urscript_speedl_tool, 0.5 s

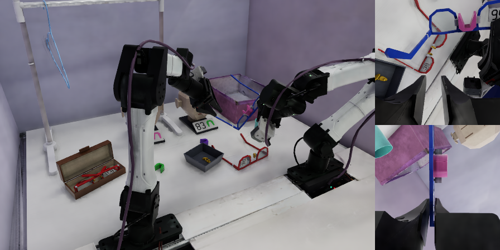R 258 411 877, -37 54 75, -85 -53 -4, 4. L 103 419 858, 71 61 35, 69 -70 -18, 21. Camera 610, 0 49 87, 100 -1 0

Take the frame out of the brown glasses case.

speedl(in_tool([0.045, 0.056, 0.034, 0.07, 0.22, 0.27]), a=5) # right
rq_move(255) # right
speedl(in_tool([-0.046, -0.081, -0.071, 0.17, -0.16, 0.16]), a=5) # left
rq_move(200) # left
